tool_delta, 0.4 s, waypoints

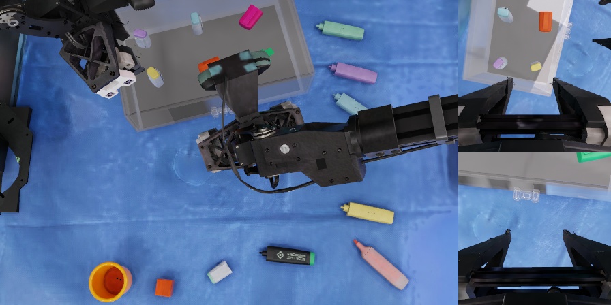R 2 693 202, -14 91 40, 94 -1 35, 69. L -158 579 286, 36 92 16, 41 0 -91, 53. Camera 782, -3 97 24, 100 3 0

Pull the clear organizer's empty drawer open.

R510486499496505509500 L500500500500500500499
